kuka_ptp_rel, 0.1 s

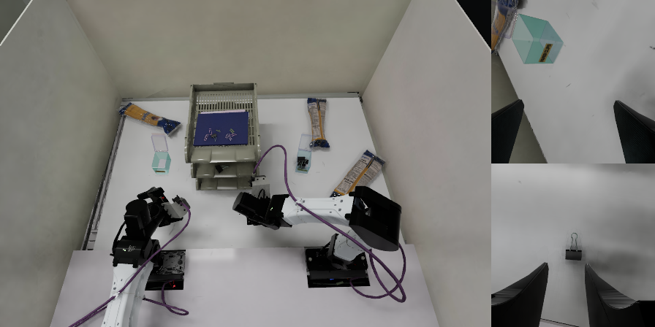R joints 69 87 45 -26 25 57, 152 -37 52, 53 18 -83, 14 -98 -12, 34. L joints -6 0 5 -32 8 62, 208 294 89, 86 -22 -46, -51 -42 -75, 85. Camera -169 -6 968, 50 0 -86, -2 -100 -1

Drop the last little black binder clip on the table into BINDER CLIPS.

R: PTP_REL {A1 -0.02, A2 -0.12, A3 -0.04, A4 0.02, A5 0.01, A6 -0.24}
R: GRIP(33.7)
